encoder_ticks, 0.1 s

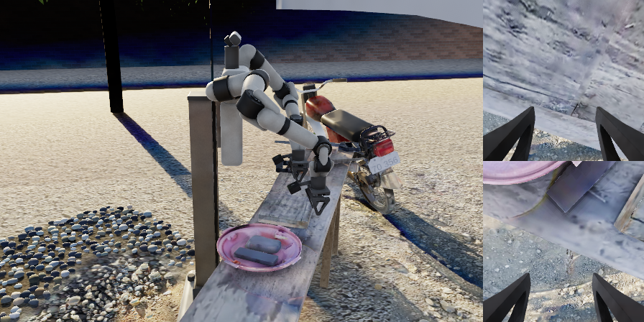R joints -16 86 -32 -108 -99 -59 -5, 347 -410 131, 0 1 -100, -12 99 1, 55. L joints -48 14 -87 -104 -46 5 -77, 310 -115 130, -1 0 -100, -12 99 0, 54. Torso joints 709. Base. Camera 81 -1853 845, -1 94 -34, 100 1 0
1870,3024,1685,818,917,1372,1991,55,1505,2209,1054,868,1524,2106,1172,54,709,0,0,2048

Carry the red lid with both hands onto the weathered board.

1870,3024,1685,818,916,1372,1991,55,1505,2209,1054,868,1524,2106,1172,53,709,-4,-9,2042
